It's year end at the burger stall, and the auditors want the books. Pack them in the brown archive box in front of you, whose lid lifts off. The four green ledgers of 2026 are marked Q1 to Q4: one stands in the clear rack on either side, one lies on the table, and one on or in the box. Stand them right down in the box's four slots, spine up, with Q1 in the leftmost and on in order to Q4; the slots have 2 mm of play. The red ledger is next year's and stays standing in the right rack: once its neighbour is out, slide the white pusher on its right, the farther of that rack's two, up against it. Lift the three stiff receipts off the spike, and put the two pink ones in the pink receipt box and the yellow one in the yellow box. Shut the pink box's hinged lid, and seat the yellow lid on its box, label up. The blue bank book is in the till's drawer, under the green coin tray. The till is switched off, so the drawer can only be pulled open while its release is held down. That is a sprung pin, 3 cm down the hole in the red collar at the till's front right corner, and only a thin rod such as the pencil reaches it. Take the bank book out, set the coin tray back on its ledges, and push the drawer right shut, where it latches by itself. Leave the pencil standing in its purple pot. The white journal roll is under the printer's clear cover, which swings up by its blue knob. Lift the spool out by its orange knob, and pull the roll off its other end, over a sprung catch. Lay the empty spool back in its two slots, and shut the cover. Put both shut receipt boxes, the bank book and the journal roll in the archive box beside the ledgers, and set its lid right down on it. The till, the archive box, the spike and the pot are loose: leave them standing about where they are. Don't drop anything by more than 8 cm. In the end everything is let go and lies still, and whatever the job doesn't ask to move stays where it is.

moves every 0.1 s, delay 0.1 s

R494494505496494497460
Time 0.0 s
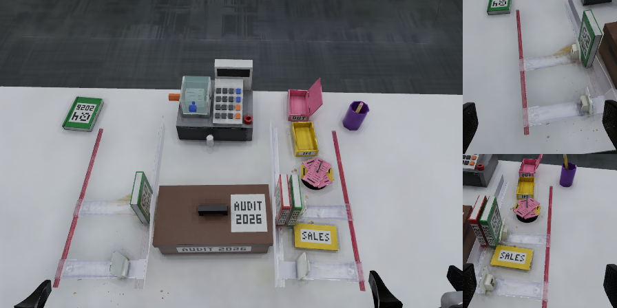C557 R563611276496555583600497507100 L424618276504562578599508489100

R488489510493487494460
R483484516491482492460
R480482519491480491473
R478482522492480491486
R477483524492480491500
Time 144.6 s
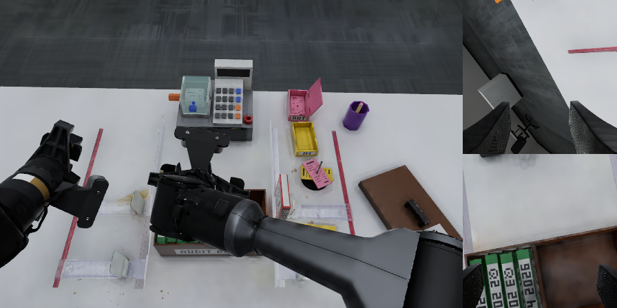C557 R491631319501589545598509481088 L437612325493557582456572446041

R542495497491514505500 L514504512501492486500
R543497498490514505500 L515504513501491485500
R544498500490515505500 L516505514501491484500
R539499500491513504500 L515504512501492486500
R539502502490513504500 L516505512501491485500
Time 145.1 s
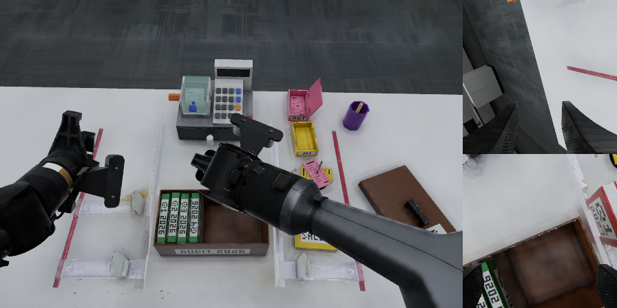C557 R508629320501594534591514460088 L442615331493558581479579442034

R540504505489514505500 L517505513501491484500
R534505504491512504500 L515504511501492486500
R533508506491513505500 L515504512501492485500
R534510509490514506500 L516505513501491484500
R530509509491512505500 L515504511501492486500
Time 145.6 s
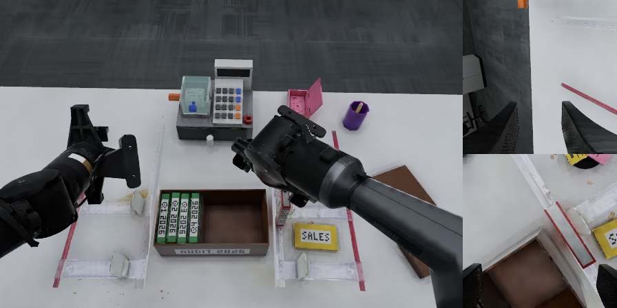C557 R524632323500598522579513440088 L448618337493559580505580441034

R528513512491512505500 L515504511501491486500
R528519515490513505500 L516505512501491485500
R525519515490512505500 L515504511501492486500
R523520519491512506500 L515504511501492486500
R522520522491513507500 L516504512501491485500
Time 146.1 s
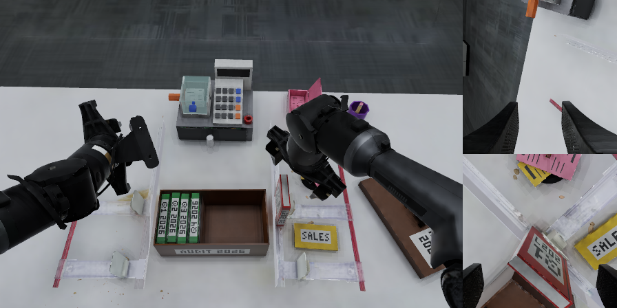C557 R535637328498599511567510427088 L452621341494560579526578443034

R521520522492512506500 L515504511501492486500
R521521523492513507500 L516504511501492486500
R522521524492513507500 L516505512501491485500
R521520522492512506500 L516504511502492486500
R522521523492513506500 L516504512502491485500
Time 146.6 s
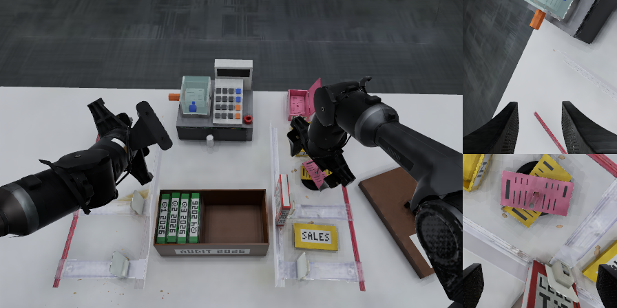C557 R546647339491600502550506414088 L457624347495561579549570449034

R523522522491513507500 L517504512501491484500
R520519519491512506500 L516503511501492486500
R512511510494507505500 L517505512501491484500
R504504503496503503500 L519506514501489482500
L521507516501487479500
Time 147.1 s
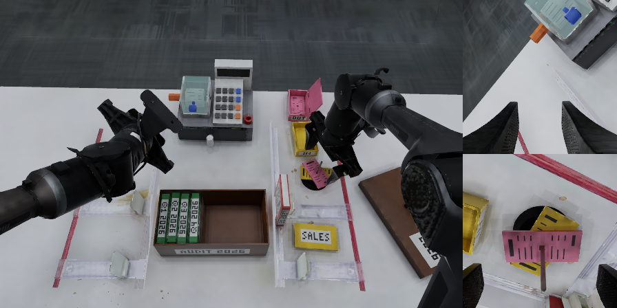C557 R554654346485599495538501407088 L462627352496562579570558458034

L522507517501487478500
L523507517501487478500
L522507517501487478500
L522507517501487479500
L522507516501487479500
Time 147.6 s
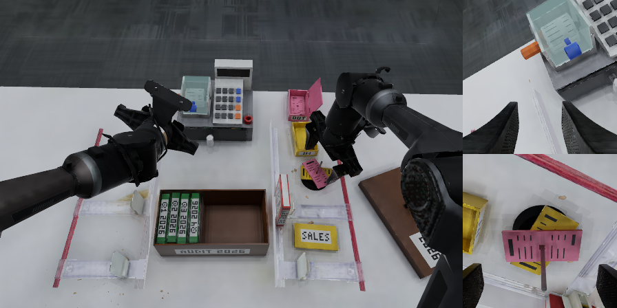C557 R553654346484599494538501407088 L469631359498562578589537473034

L521506515501488480500
L519504513501490482500
L517503511501492485500
L512500506501495491500
L510500504501496493500
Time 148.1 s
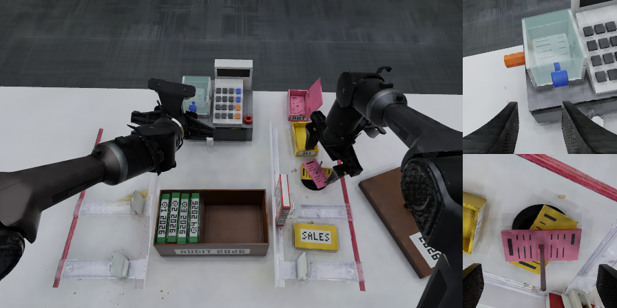C557 R553654345484598494537500407088 L475635366500562578598515489034

L510499504501496493500
L510500505501496492500
L510500505501496492500
L510500504501496492500
L510499504501496493500
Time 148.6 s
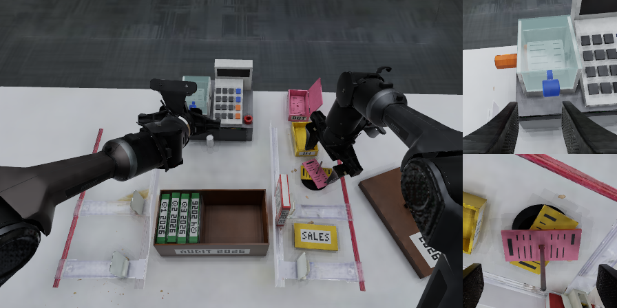C557 R553654345484598494537500407088 L477637368501562578600505495034

L508498502501498495500
L506497500
L505497499
L504497499
L504497499
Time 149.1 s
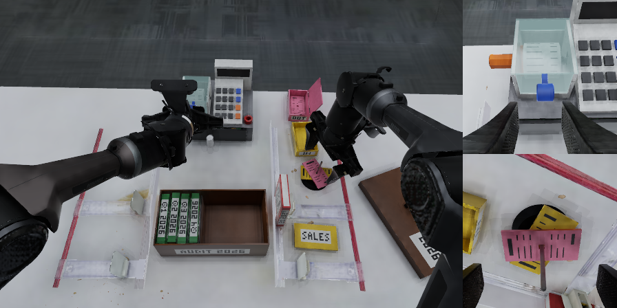C557 R553654345484598494537500407088 L478637369501562578600500498034

L504496499
L504496499
L503497499
L501497500
L500498500
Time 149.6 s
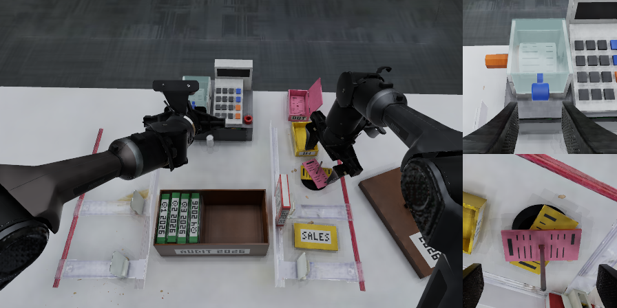C557 R553654345484598494537500407088 L480637369502562579600500498034

hold
hold
R500509500 L500503506
R500516499 L501506512
R500520499 L501508515
R500517499 L499510511
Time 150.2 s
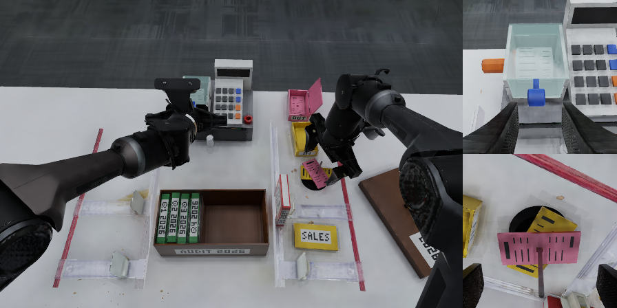C557 R553656345484598492538499407088 L481637370503561579600499497034

R500515500502499500500 L496510510
R500513501 L496510509
R499513501 L496509510
R499511501 L496509509
R499511500 L496508508
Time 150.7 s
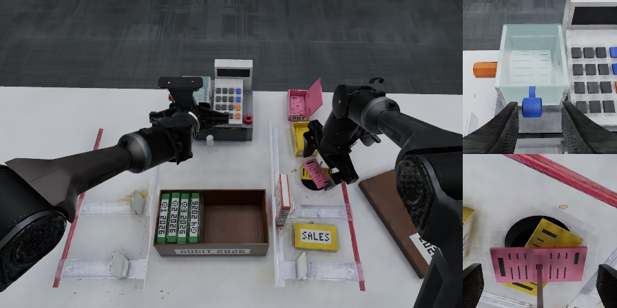C557 R553662345484598493538500408088 L481640374503561579600498498034

R499510500 L496508507
R499510500 L496507507
R499509500 L495507507
R499506500 L495506505
R499504499 L495505504
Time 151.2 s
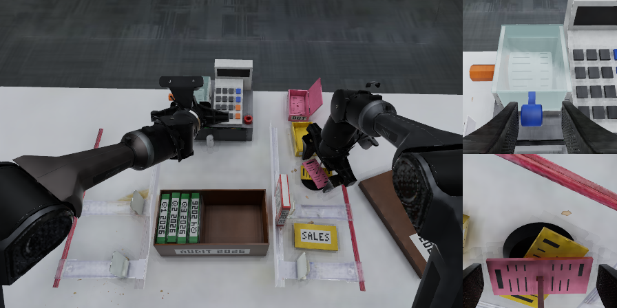C557 R553664345484598493538500408088 L481641376503561579600498498034

R499503499 L496504503
R499503499 L496504502
R499502500 L496504502499500502479
L495505502499500502479
L497504502499500501489
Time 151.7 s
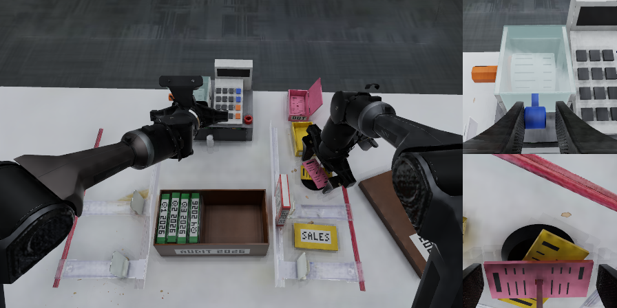C557 R553665345484598494538500408088 L480641376502561579600500498016

L501503500
L501503500
L501503500
R500500500500500500475 L501502500500501500507
R500500500500500500475 L501502500
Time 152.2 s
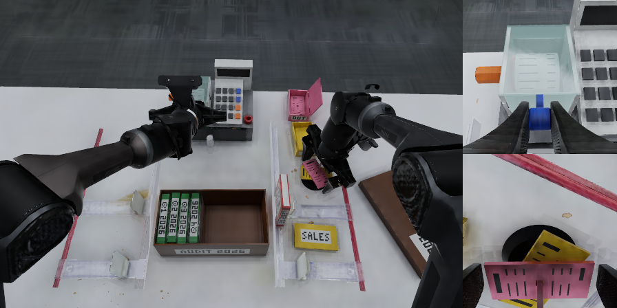C557 R553665345484599494538500408083 L480641376502561579600500498016

R500500500500500500487 L501502500
R500500500500500500492 L501502500
R500500500500500500492 L501502500
R500500500500500500492 L501502500
L501502500
L501502500
L501502500
L501502500
L501502500
L501502500
L501502500
L501502500
L501502500
L501502500
L501502500
L501502500
L501502500
L501502500
L501502500
L501502500
hold
R500492500 L501492501501501500500
R500483499501500500490 L501482502503501500500
R500475500 L501474506504501500500
R500469500503500500490 L501467509505500499500
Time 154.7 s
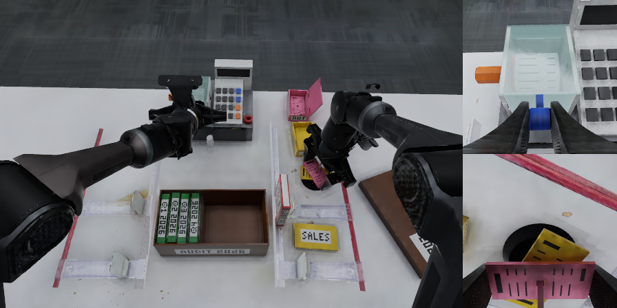C557 R553663345484599495538501408073 L480641376502562579600500498016

R500467500 L501459514507500499500
R501467500503501500490 L501452519509500499500
R501467500 L501451523510501499500
R501467500503501500490 L500454524509501499500
R501466501503501500490 L500462525508500499500
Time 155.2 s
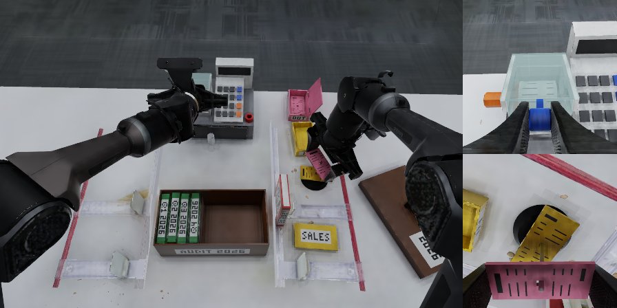C557 R553653345483599498538504408073 L481631382502557582600500497016

R501464502504501500490 L500472524506500499500
R500464514506503502490 L500480521504500499500
R499465525509506503490 L500485518503500500500
R498467532510508505490 L500489515503499500500
R498470535510509505490 L500492513
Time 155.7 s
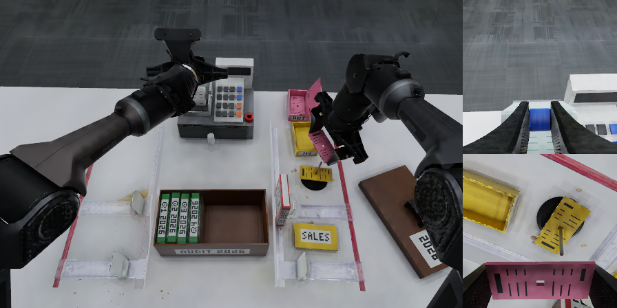C557 R552640352480598509535515407073 L481621393503550587600500496016

R498473536510509506490 L500493512502499500500
R498475536509510506490 L500495511
R499482525506507504490 L500497506
R499486527506508505490 L500498506501499500500
R500489533507509505490 L500498507
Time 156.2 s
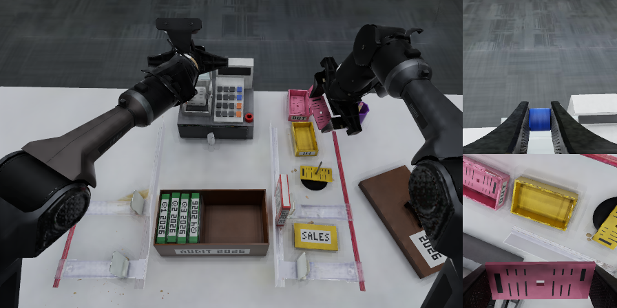C557 R551632365476594522524528407073 L481619398503547588600500496016

R500489540508511506490 L500498509501499500500
R501499542507511506490 L501499510501500500500
R501508542506511506490 L501501509501499500500
R502515542505512506490 L501501509501499500500
R502511529504509504490 L500502505
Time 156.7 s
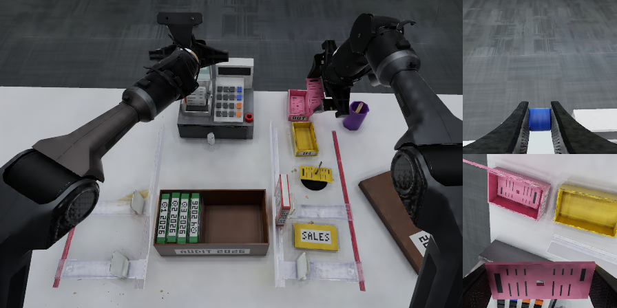C557 R550633379473591532510536407073 L481619403503545589600500496016

R502511529504508504490 L500502501
R502513532504508504490 L500502498
R501517538504509505490 L500502498
R502513527503507504490 L500502498
R499516523502506503490 L500503497
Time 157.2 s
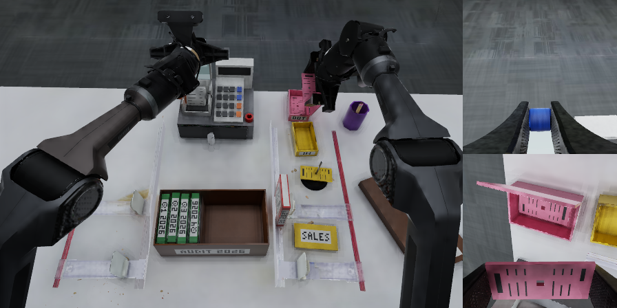C557 R550642391472588538498539408073 L481619404503544590600500496016

R495521522502504502490 L500502498
R494522523503503502490 L500502498
R496515514 L499502498499499500517
R497503508 L498502499499499500517
R498494505 L498501499500499500510
